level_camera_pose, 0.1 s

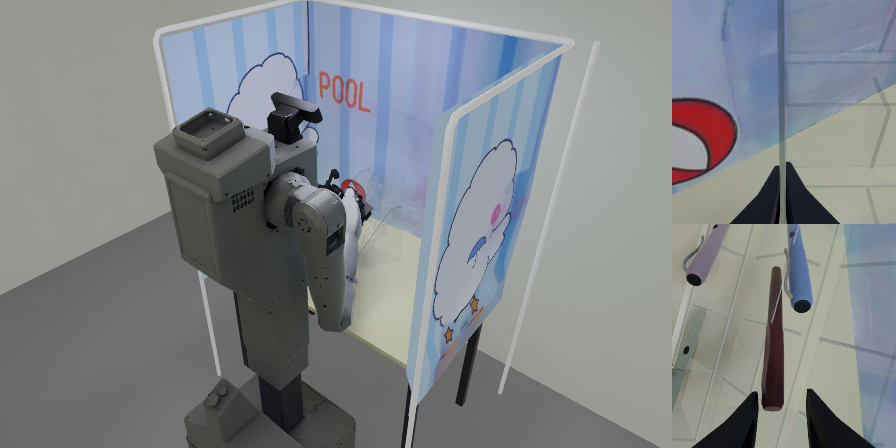R 104 1146 1693, 23 83 51, 68 -51 53, 29. L 45 1160 1919, 89 34 31, 34 -1 -94, 4. Camera 1319, 0 56 83, 100 0 0
R526787673523583551568449553029 L511790730589534531534499406004

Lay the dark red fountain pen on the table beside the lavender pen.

R525790675521583551568450553028 L511790730589534531534499406000
